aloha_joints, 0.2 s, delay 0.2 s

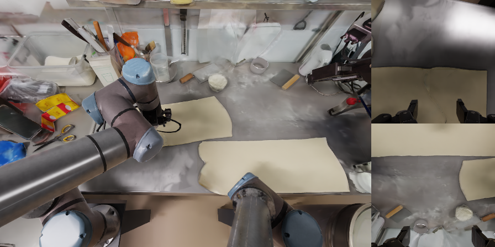R joints 46 -127 110 -94 -70 -41, 373 -379 427, 50 1 -87, -2 100 -1, 88. L joints 43 -95 122 -117 -90 -57, 376 121 144, 0 0 -100, -18 98 0, 59. Camera 70 3 753, 46 -1 -89, 0 -100 1
[0.750, -1.663, 2.136, -2.036, -1.571, -0.989, 0.67, 0.800, -2.223, 1.922, -1.644, -1.216, -0.720, 1.00]

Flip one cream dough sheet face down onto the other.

[0.688, -1.517, 2.265, -2.311, -1.571, -1.051, 0.68, 0.800, -2.223, 1.922, -1.644, -1.216, -0.720, 1.00]
